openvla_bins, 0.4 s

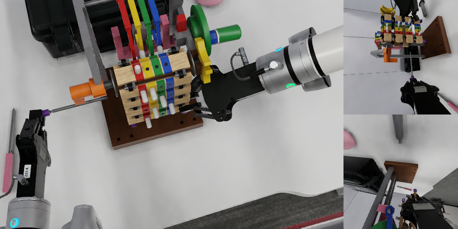R 24 -17 738, -82 29 49, 27 96 -12, 10. L -208 8 716, -7 -87 49, 5 49 87, 9. Camera 822, 0 -34 -94

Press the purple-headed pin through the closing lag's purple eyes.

127 124 127 149 121 130 0 134 127 127 128 128 128 0
